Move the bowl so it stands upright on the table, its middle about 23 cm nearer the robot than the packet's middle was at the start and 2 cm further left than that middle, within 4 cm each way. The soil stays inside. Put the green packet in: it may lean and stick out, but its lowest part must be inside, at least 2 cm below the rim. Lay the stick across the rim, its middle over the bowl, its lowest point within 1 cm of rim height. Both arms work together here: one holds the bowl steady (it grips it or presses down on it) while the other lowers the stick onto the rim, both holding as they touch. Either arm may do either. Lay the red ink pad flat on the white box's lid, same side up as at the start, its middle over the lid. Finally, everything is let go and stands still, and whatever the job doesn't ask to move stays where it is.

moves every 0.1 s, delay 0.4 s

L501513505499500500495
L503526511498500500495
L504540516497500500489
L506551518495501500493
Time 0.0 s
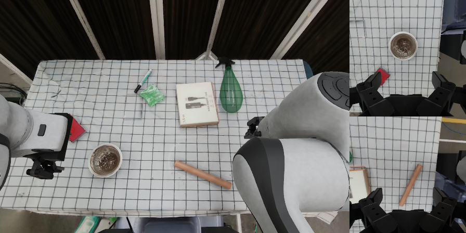C568 R555636277501600497504497400085e557548161 L429631278500600502499502400085e431549158

L507556519493501500494
L508557520493501500492
L508556520493500500492
L508555520494500500493
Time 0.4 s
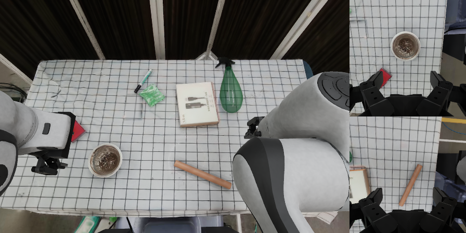C568 R555636277501600497504497400085e557548161 L430635281500600503499503400076e431547161

L507540515495499499500
L507539516495499499492
L507539518495499499492
L508543521495499499493
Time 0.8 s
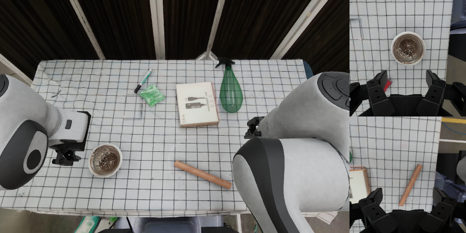C568 R555636277501600497504497400085e557548161 L431652287499600498498498400065e431543177

L508535517496499499500
L509540517495499499493
L509543518495499499493
L509544518495499499494
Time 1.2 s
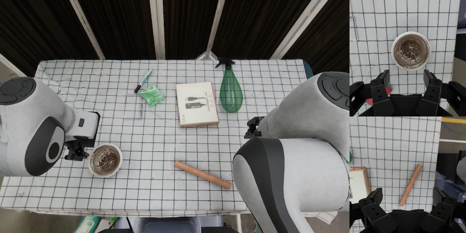C568 R555636277501600497504497400085e557548161 L431661290499600495497495400057e431541188

L508543516495498499500
L507540514496498499500
L507535511497498499500
L506529509497498499500
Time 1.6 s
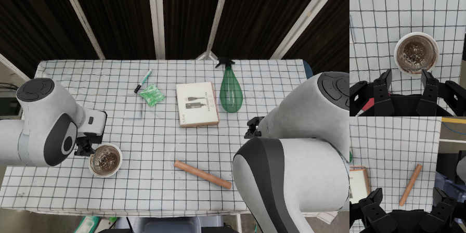C568 R555636277501600497504497400085e557548161 L432671294499600492496492400051e432541201

L506521507
L506517506
L505515505
L505515504
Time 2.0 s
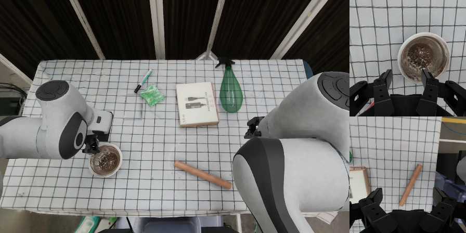C568 R555636277501600497504497400085e557548161 L433683297499599489496489401051e432543213

L505516503
L505516502
L505517502
L505515502
